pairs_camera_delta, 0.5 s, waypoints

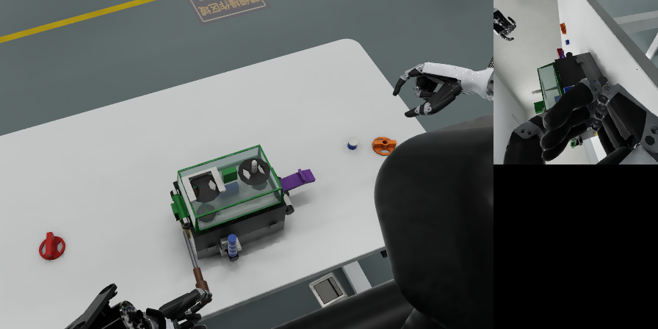R 302 -119 957, -93 34 10, -24 -80 55, 48, tips -68 107 188, -74 176 204, -73 119 151, -92 124 140, -112 129 130. L -71 237 876, 53 -53 66, -28 63 73, 19, tips 49 116 185, 52 173 195, 53 126 143, 74 131 135, 94 134 126. Camera 968, 0 -56 -83

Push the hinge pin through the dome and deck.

R: position x=+0 y=+0 z=+0 grip=+5 thumb thumb_x=+0 thumb_y=+0 thumb_z=+0 index index_x=+0 index_y=-1 index_z=+0 | L: position x=+8 y=-9 z=+1 rotation rx=-0.3 ry=-0.1 rz=-1.8 grip=-19 index index_x=+0 index_y=+0 index_z=+0
